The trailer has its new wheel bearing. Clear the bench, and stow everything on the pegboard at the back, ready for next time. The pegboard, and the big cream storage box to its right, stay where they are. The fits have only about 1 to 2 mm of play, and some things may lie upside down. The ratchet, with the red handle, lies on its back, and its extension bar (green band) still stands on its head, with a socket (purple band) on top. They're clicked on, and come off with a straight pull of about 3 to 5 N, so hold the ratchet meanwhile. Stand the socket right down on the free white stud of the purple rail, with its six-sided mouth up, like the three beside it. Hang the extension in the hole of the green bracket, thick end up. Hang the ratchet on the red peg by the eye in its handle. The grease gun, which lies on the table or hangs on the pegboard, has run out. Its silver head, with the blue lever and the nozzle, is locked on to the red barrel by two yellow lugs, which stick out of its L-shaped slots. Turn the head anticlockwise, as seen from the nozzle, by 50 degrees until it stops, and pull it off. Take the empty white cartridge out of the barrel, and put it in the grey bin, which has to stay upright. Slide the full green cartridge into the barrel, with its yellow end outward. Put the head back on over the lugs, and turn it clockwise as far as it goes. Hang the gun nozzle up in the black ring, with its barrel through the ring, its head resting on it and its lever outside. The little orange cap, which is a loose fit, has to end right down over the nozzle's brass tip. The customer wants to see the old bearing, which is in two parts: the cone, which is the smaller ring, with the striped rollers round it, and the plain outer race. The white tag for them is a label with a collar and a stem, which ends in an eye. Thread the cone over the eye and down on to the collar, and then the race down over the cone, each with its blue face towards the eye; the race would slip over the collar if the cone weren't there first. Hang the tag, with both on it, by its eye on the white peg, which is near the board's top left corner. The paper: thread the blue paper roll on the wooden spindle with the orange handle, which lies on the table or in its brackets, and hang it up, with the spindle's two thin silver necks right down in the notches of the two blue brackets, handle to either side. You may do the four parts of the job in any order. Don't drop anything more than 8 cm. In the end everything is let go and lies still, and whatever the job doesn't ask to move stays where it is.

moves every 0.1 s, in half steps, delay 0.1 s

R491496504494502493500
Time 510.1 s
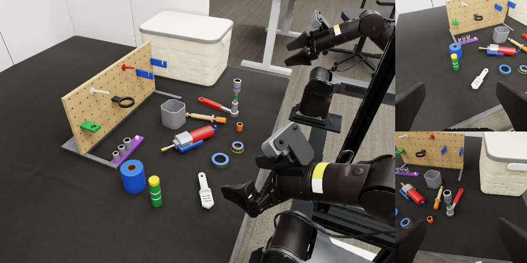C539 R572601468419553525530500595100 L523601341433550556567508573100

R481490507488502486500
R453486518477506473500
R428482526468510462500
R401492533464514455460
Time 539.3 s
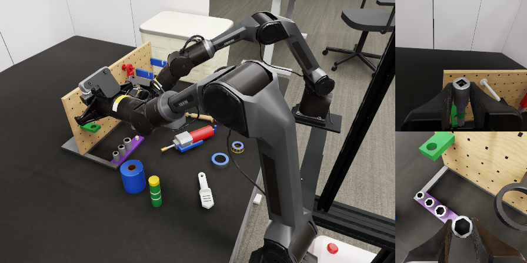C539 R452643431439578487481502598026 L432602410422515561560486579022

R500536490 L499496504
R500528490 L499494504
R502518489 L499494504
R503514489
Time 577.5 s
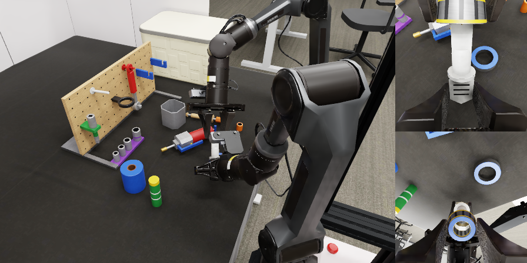C539 R514631400497586449594520529040 L515649389469570564595518526029

R504518491
R504516493
R504516493
R504518493
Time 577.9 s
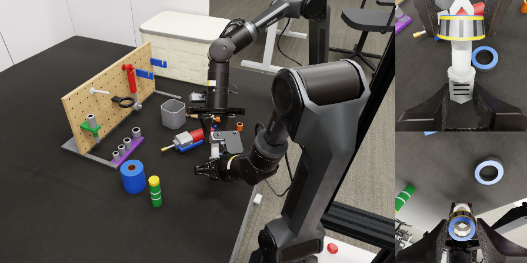C539 R514633399497586449594520529040 L515649389469570564595518526029

R504518493
R504518493
R504518491
R504518493
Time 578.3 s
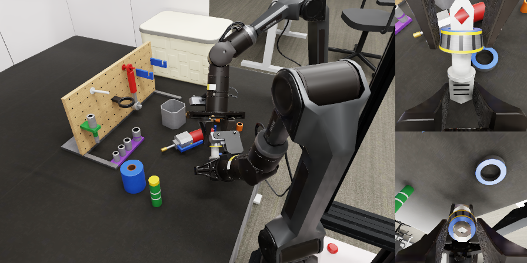C539 R514635397497586449594520528040 L515649389469570564595518526029

R504518493
R504518493
R504516491
R505516488
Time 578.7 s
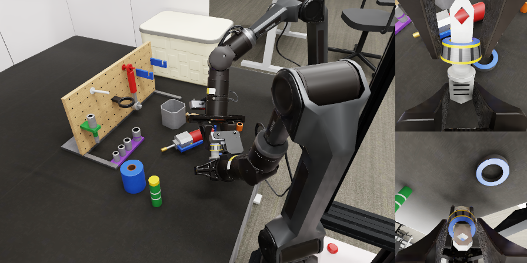C539 R514637396497586449594520528040 L515649389469570564595518526029

R504516491
R504514493
R504512493
R505510495
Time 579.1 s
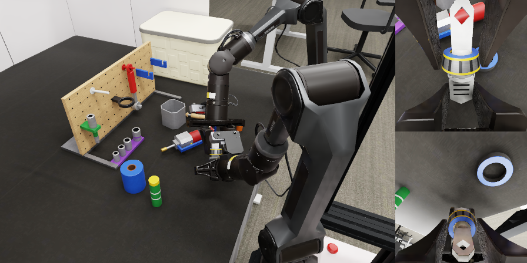C539 R514639394497586449594520528040 L515649389469570564595518526029

R505508497
R504506499
R504504499
R504504499
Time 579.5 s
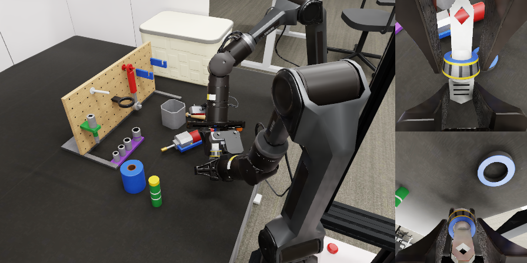C539 R514640394497586449594520528040 L515649389469570564595518526029

R504504501
R504504501
R504502501
hold
hold
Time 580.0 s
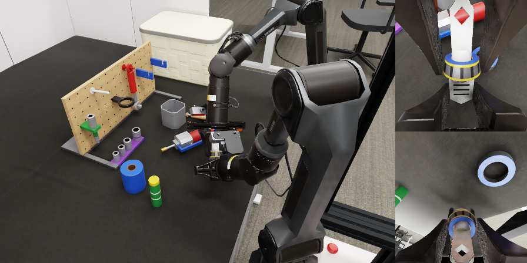C539 R514640394497586449594520528040 L515649389469570565595518526029

hold
R500500502500500498517
R500500502500500498517
R500500500500500500513
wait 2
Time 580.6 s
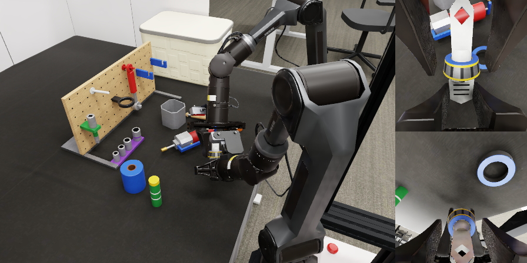C539 R514640393497586449594520528056 L515649389469570565595518526029

hold
R500490508
R498480515
R498460525
R500446535
R498446535
R497454530
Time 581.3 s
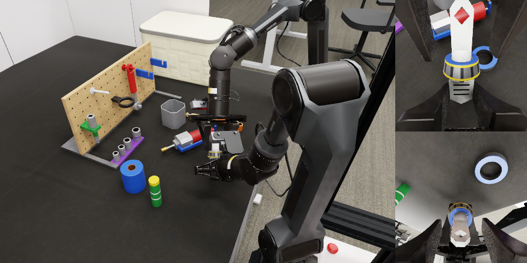C539 R515634397498586448593520530056 L515649389469570565595518526029

R497472519 L506484490504500501490
R497484511 L511466479509498502490
R496490507 L510450448514490499490
R496492507 L504442423517482496490
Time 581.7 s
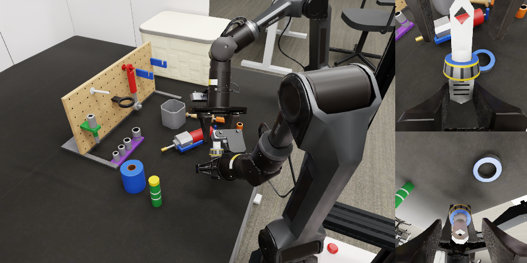C539 R515632399498586448593520530056 L516643387468566568594518527029

R505504505508498500500 L467468417508470492490
R516514504516492498500 L436494425498460490490
R535536508533482500520 L416524444488462493490
R550552510548472501520 L414540461481470497490
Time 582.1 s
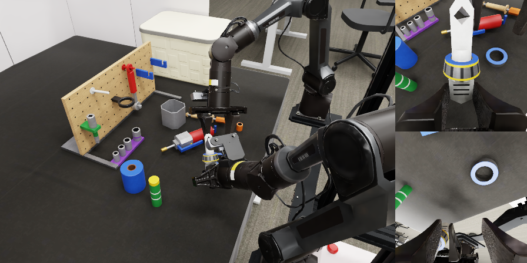C539 R517633400499589455592518534067 L508640374457566561588514546029

R551560516559468506509 L434536481485482499490
R547564525564466511500 L453524493490490500490
R531554527564466517500 L473510500499494502490
R522546530563466524500 L486502503
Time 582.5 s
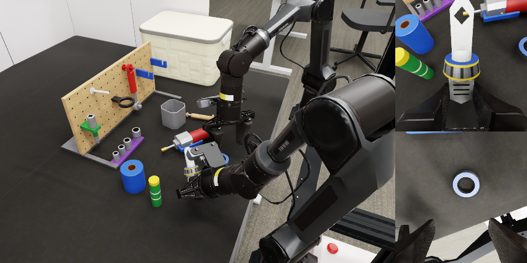C539 R524641402498599486582509557075 L500646371454572552585518550029

R510532524560468528500 L490498502
R501520520555468532500 L492496502
R493510512546472530500 L494498501
R489504507538476528500 L494498501
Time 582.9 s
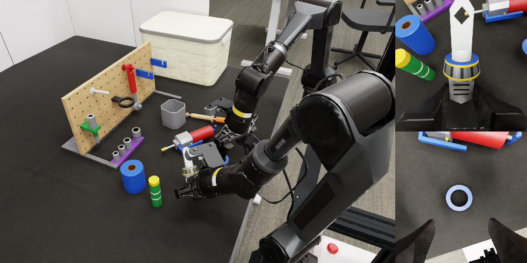C539 R525644404481597513568503573075 L500646372454571552584518551029

R493504504526484520500 L496498501
R495502503518490514500 L496498501
R499506506512496505500
R502508508509498502500
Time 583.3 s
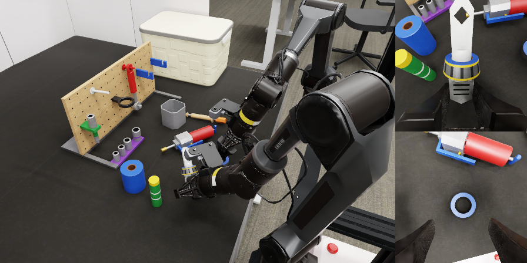C539 R523643403470593521562503578075 L499646372453571552584518552029

R504508507506498501500
R503508505
R503510505
R503508505
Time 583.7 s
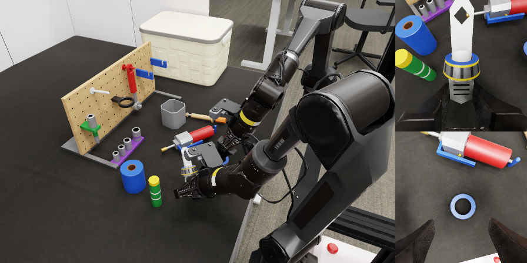C539 R523643404470593521562502579075 L499646372453571552584518552029

R503508505
R503506503
hold
hold
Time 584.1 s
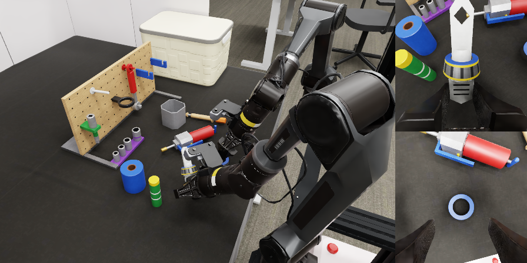C539 R523644404470593523562501579075 L499646372453571553584518552029

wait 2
R493508504498502500500
R485516508
R478532510
R474544512
R475552514
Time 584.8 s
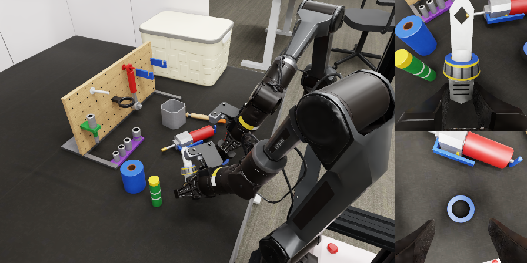C539 R522648405470593523561500579075 L499646372453571553584518552029

R474554512
R476546510
R479538507
R483526506
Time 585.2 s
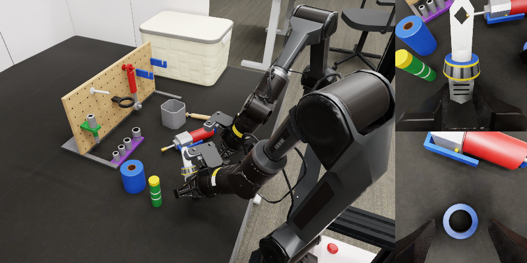C539 R519657408470593523561500579075 L499646372453571553584518552029

R486518503
R490508502
R492504502
R496500501498502500481
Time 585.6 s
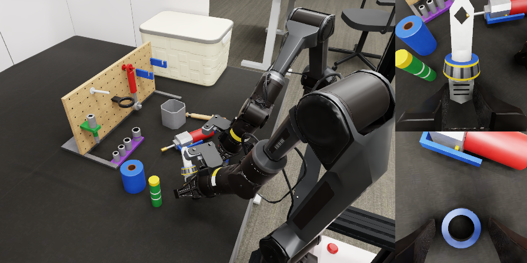C539 R518659408470593523561500579075 L499646372453571553584518552029

R500500500500502500481
R500500500500502500460
R500500500500502500460
R499498502500502500460
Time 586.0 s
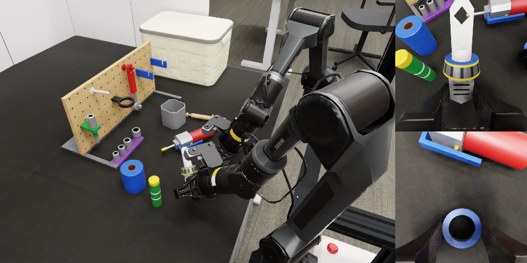C539 R519659408470593523562500579052 L499646372453571553584518552029

R499498502500502500460
R499498502500502500460
R496486501
R496474501
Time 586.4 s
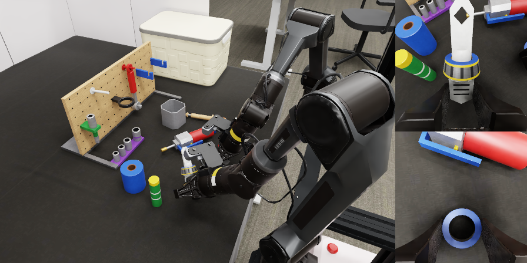C539 R519659408470592524562500578052 L499646372453571553584518552029

R495450503493506498490
R490424502485512498490
R484400504468522494490
R478388510456532488490
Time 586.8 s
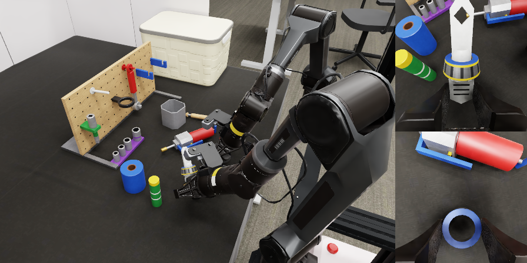C539 R519651410475594521567501574052 L499646372453571553584518552029

R478378510445536487490 L514502517500508500490
R479370505439534488490 L528504532500514498490
R481370497439526494490 L555506567504526499490
R480374493442520498490 L574508591508534498490
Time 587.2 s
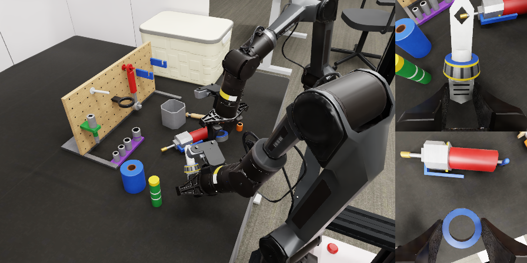C539 R516632412486599493583515553052 L505647379459571557589517543029

R483400488453512503490 L576506593513530501490
R486424485464508505490 L568502586515524502490
R491460480477504506490 L548498560513514503490
R491482473485502508490 L530496540511506502490
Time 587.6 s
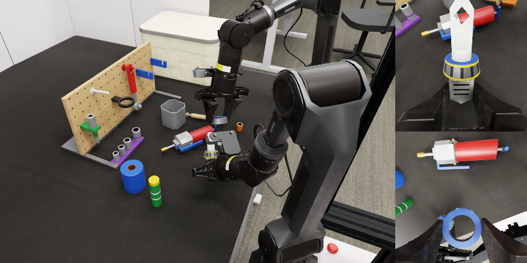C539 R516624411488597479586521546052 L514648391467567567594516531029

R490492476492500508490 L515498519506502501490
R489494480494500508490 L508498508
R490494484493500506490 L505498503
R491492488493500506490
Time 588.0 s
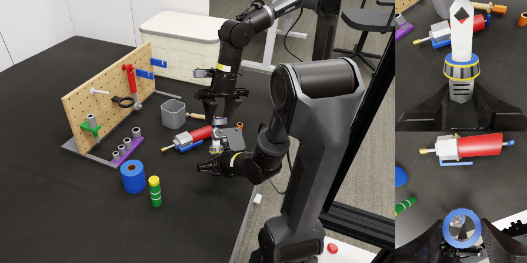C539 R515624410486597478586523546052 L516647393467565568594516530029

R491492490493500506490
R491490490495500505490
R489490490495500505490
R492490492495500505490
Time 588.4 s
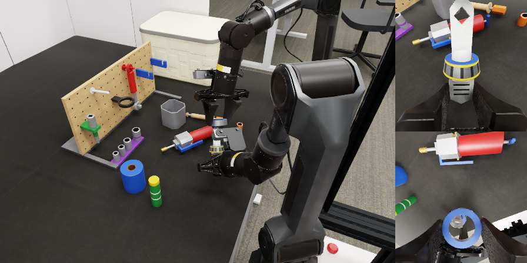C539 R515624409486596477586523545052 L516647393467565568594516530029

R492490494497500505490
R495492495
R497494497
R498494499
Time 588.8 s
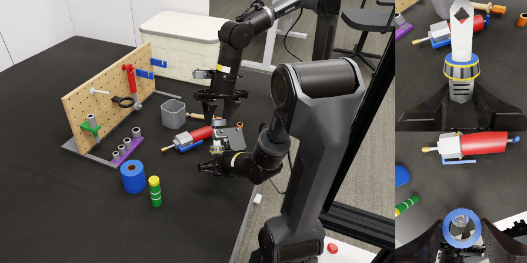C539 R514624408485596476586525544052 L516647393467565568594516530029

R498494499
R498496499
hold
hold
hold
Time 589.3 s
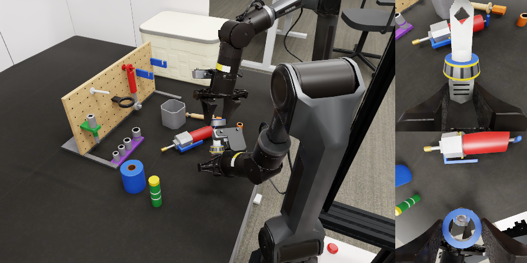C539 R514623408484596476586525545052 L516647393467565568594516530029

hold
R501502498
R501506496
R502518489
R502528485
R503542481
R505554478
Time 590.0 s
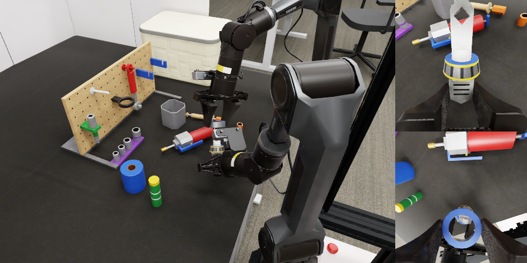C539 R514625405482595474584528545052 L516647393467565568594516530029

R507556478503502495490
R507554480
R507546486
R506538490
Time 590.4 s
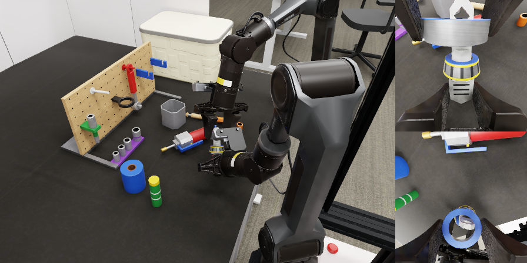C539 R514631401483595474585528545052 L516647393467565568594516530029

R505530497
R504526501
R505522503
R505520505
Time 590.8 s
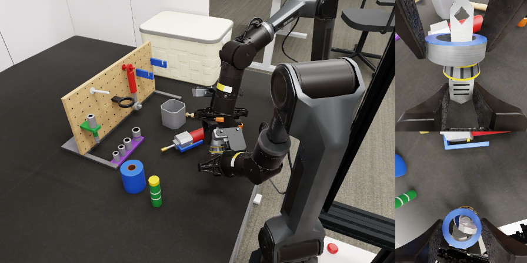C539 R514633399483595474585528545052 L516647393467565568594516531029

R506518507
R506518507
R506518507
R505514505
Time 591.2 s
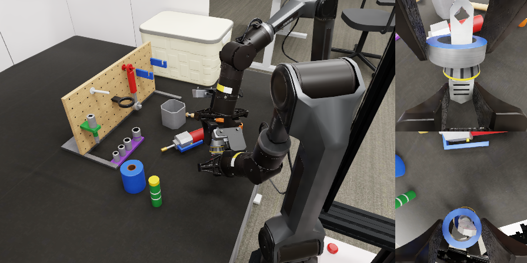C539 R514634400483595475585527545052 L516647393467565568594516531029

R503508503
R500504502
hold
hold
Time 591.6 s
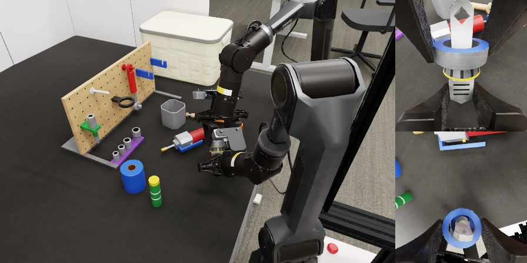C539 R515635400484596476585526545052 L516647393467565568594516531029

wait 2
R500502500
R500506498
R499510496
R500514492
R500514490
R502512489
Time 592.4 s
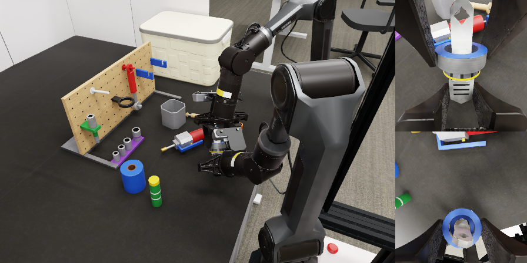C539 R515637399484596476586526545052 L516647393467565568594516531029

R502508491
R501506496
hold
hold
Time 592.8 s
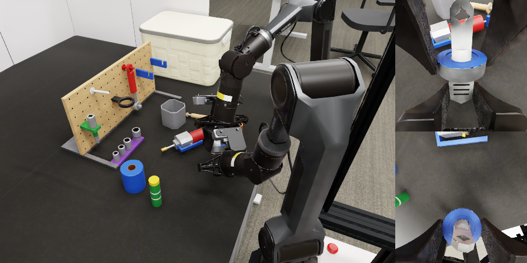C539 R515638398484596476585526545052 L516647393467565568594516531029

hold
R500500500500500500516
R500500500500500500516
R500502500500500500513
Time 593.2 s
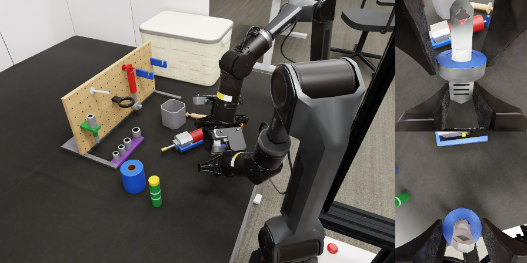C539 R515638398484596476585526545066 L516647393467565568594516531029

hold
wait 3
R503490503
R504478507
R508458515
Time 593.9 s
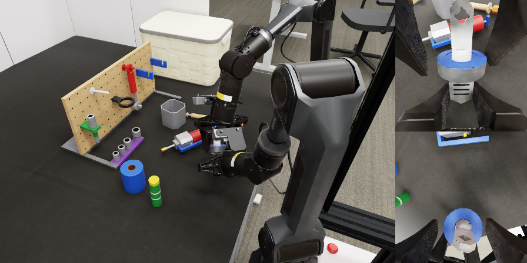C539 R515638398484596476585526545067 L516647393467565568594516531029

R509436518
R506434517
R501442514
R505450513495494505500
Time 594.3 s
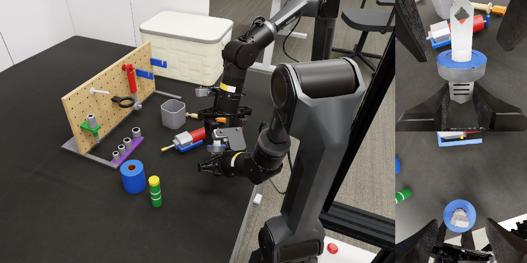C539 R517631400485596476585525546067 L516647393467565568594516531029

R507452513492486510500
R519444518489466521500
R529440524489450530500
R524450531491440539495
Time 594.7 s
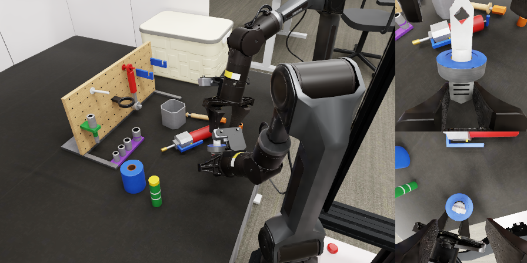C539 R521622403480593468571536560066 L516647393467565568594516531029

R517458535494438545495
R506480540502438549500
R498492544506438550500
R487508548512440551500 L482496511502492501490
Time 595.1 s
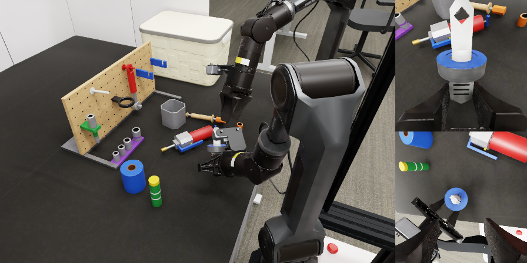C539 R523621410472587460536548580063 L516647393467565568594516531029

R479516550518444549500 L464492519505486503490
R472526554522446548500 L424480541512472505490
R469532557525448545500 L390470556518462508490
R465538560531450544500 L363462564521454511490
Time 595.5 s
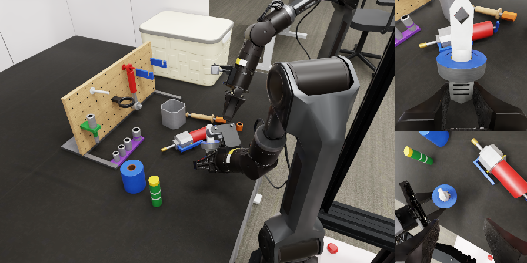C539 R521626417465585460502543590063 L508646399458562567589515542029

R464544562535450541500 L351460563524452513490
R465554568538452536500 L345462558524454515490
R466560572539452532500 L345464555523454517490
R470558569539456525500 L345464555525454519490
